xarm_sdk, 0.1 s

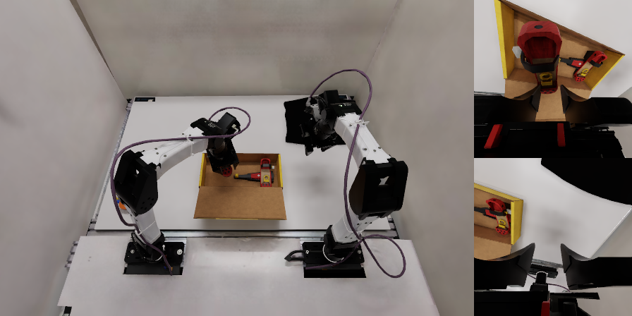R 334 -265 165, 33 10 -94, 27 -96 -1, 55. L 275 62 129, 26 -7 -96, 28 -95 14, 44. Camera -209 2 946, 54 2 -84, 1 -100 -2
right.set_servo_cartesian([333.5, -264.6, 164.9, -179.5, -20.0, 15.2])
right.set_gripper_position(540)
left.set_servo_cartesian([274.7, 62.5, 128.9, 171.7, -13.4, 18.1])
left.set_gripper_position(438)

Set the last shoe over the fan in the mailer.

right.set_servo_cartesian([333.7, -264.6, 165.0, -179.5, -20.1, 15.3])
right.set_gripper_position(533)
left.set_servo_cartesian([262.5, 24.7, 133.4, 171.6, -13.7, 8.6])
left.set_gripper_position(0)
